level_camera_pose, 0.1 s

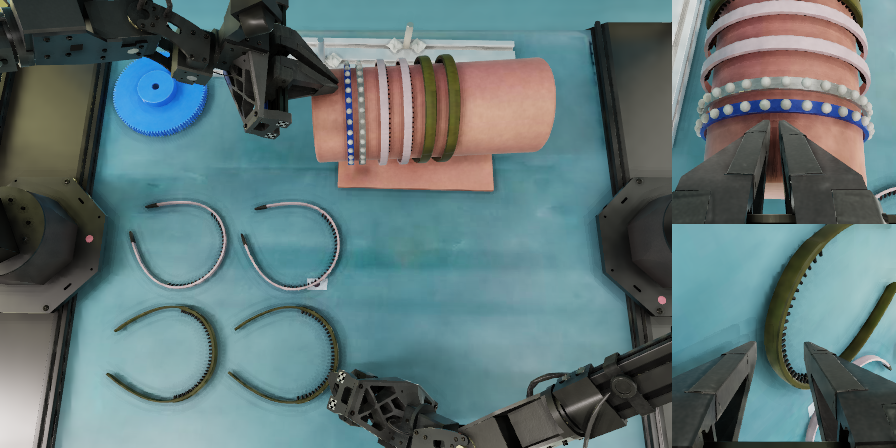R -4 655 -44, -64 73 23, -69 -68 23, 27. L -20 479 301, 84 54 5, 5 1 -100, 0. Camera 690, -2 96 26, 100 2 0
R499664239436573523431432523027 L495620325584554505505501400000

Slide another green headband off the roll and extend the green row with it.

R499663239436573523431432523027 L494623325583556504505500400000
